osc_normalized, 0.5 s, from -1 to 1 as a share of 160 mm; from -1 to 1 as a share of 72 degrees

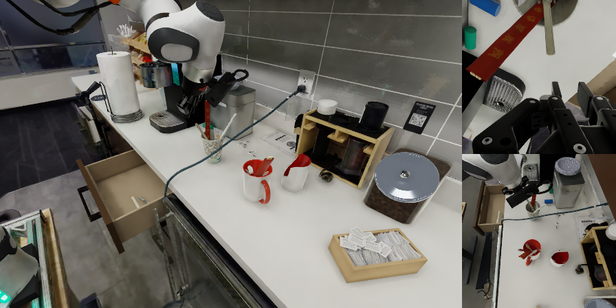R 589 79 414, 3 49 -87, -89 -38 -25, 24. Camera 245 -581 722, 52 65 -55, 78 -62 1

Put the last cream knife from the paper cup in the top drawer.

[0.015, 0.012, -0.070, -0.001, 0.002, 0.002, 0.45]
